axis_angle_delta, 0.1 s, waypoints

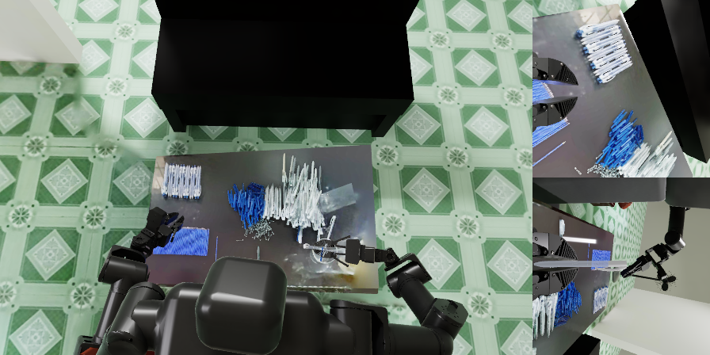R 242 -208 212, 5 98 -20, 99 -2 15, 8. L 317 290 149, 60 -30 -74, -45 -89 0, 16. Camera 80 -37 1467, 30 1 -95, 8 -100 1

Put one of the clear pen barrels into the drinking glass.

right position: -0.1 -3.5 -0.6; rotation: 0.58 0.40 -0.71 8.9; gripper: 0.0
left position: 0.0 -0.1 -0.1; rotation: -0.11 0.18 -0.98 0.1; gripper: 1.6
